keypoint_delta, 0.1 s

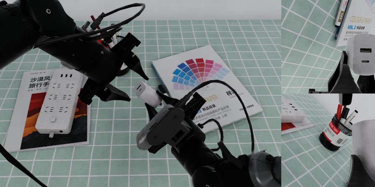R 31 400 296, -46 18 87, 67 -58 47, 27. L -16 350 300, 58 79 17, 65 -58 50, 48. Camera 553, 0 78 62, 100 0 0

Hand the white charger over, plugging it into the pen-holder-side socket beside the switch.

R500500500518484513482516487 L506517504501498500508494504
